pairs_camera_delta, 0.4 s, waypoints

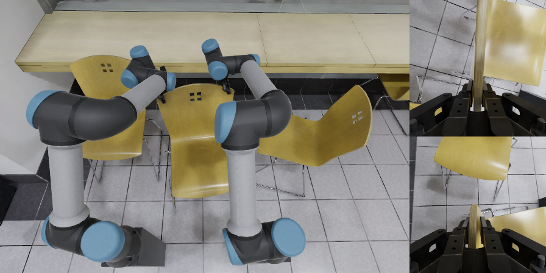R 129 -252 1185, 37 52 77, -1 83 -56, 13. L -225 -200 1174, 23 59 78, 30 72 -63, 11. Camera 988, 2 -52 -86

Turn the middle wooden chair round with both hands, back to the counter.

R: position x=+16 y=-14 z=+12 rotation rx=+0.4 ry=-0.1 rz=+2.0 grip=-10 | L: position x=+18 y=-21 z=+19 rotation rx=-0.2 ry=+0.1 rz=+1.8 grip=-10
